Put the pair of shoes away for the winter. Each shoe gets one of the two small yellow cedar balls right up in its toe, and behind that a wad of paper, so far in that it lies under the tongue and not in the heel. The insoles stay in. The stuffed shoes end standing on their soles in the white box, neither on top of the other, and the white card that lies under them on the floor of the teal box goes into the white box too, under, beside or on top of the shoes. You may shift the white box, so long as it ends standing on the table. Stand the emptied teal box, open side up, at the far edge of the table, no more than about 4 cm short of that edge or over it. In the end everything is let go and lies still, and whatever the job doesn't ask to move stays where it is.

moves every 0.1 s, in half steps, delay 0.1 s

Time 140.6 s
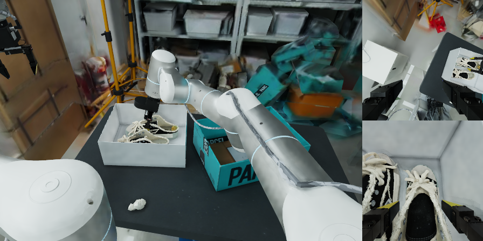C540 R459695475474597501503500600084e540603370 L355607442503600501596497527084e364581329

R500504498
R498504498
R510506498500500502500
R520506498501500504500
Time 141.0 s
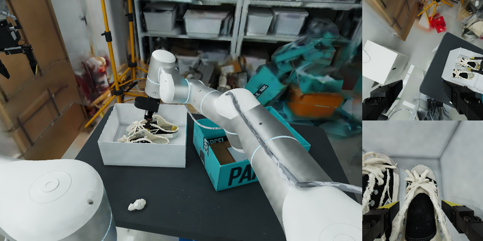C540 R458696475473596501503500600084e542603370 L355607442503600501596497527084e364581329

R533506499501500504500
R533502501501500506500
R529504500
R524506497498498502500
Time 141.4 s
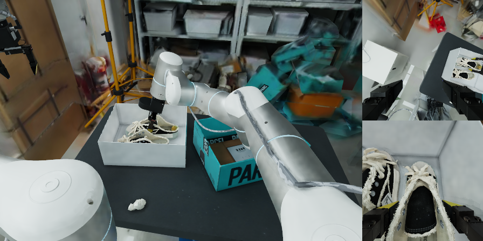C540 R463696475470595501503500600084e547602371 L355607442503600501596497527084e364581329

R518504498499498504500
R518502500
R520500500500502502500
R516500500
